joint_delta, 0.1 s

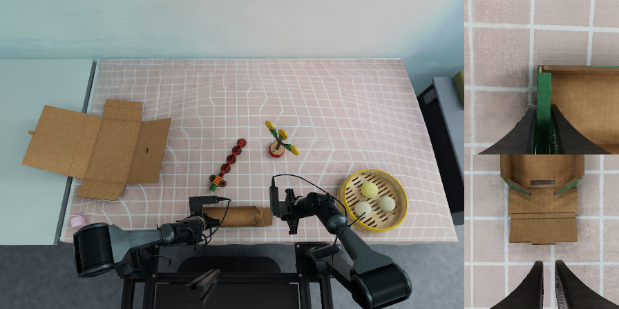R joints 15 70 -24 29 45 -95, 144 -183 49, 1 34 -94, 100 1 2, 8. L joints -72 88 -35 25 37 -93, 129 93 20, 26 -1 -97, 1 -100 2, 9. Camera 6 -21 1016, 35 0 -94, 0 -100 0

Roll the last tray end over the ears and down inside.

R481551545568434397501 L500500500500500500491
